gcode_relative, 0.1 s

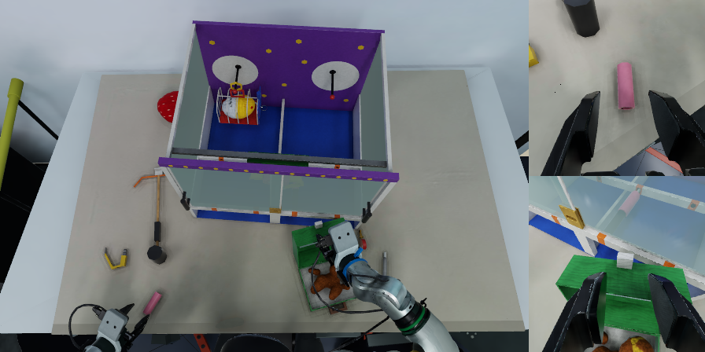R 297 -151 151, 74 32 -59, 39 -92 -1, 39. L 137 313 52, 68 -40 -61, -51 -86 0, 44. Camera 75 -10 1044, 39 1 -92, -2 -100 -1

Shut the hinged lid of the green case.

T2 G91 G1 X-1.9 Y1.2 Z-1.3 A-0.1 B0.3 C0.0 S44.3
